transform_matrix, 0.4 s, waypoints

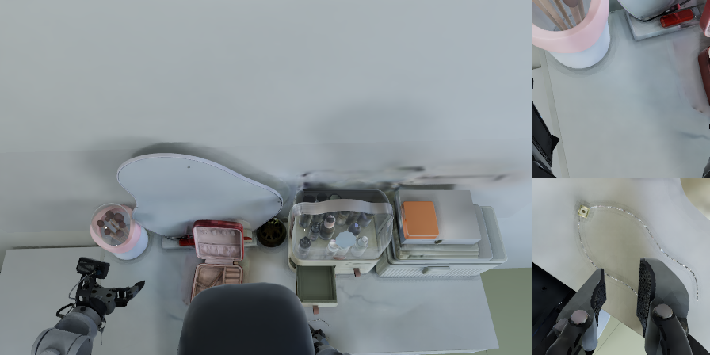R 208 -126 60, 48 29 -83, 61 -79 8, 24. L 353 347 202, 78 -21 -59, -25 -97 1, 121. Camera 76 -31 1299, 45 -1 -89, -3 -100 0
right matrix: 0.632 0.606 0.483 0.208 0.536 -0.792 0.291 -0.126 0.559 0.075 -0.826 0.060; gripper: 0.024
left matrix: 0.572 -0.248 0.782 0.353 -0.135 -0.969 -0.208 0.347 0.809 0.014 -0.587 0.202; gripper: 0.121

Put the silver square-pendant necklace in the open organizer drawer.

right matrix: 0.597 0.729 0.334 0.204 0.671 -0.682 0.290 -0.108 0.440 0.051 -0.897 0.056; gripper: 0.020
